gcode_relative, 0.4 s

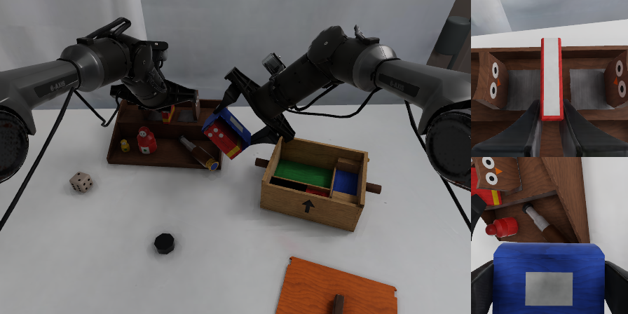R 513 -3 118, 23 66 -71, -22 -68 -70, 81. L 597 152 104, 60 -3 -80, -8 -100 -2, 14. Camera 16 -10 485, 74 1 -67, 1 -100 -1

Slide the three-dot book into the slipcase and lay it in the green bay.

T1 G91 G1 X0.0 Y0.0 Z0.0 A0.0 B0.0 C0.0 S39.5
T2 G91 G1 X-79.6 Y-12.3 Z35.3 A-8.4 B6.0 C-1.6 S0.0
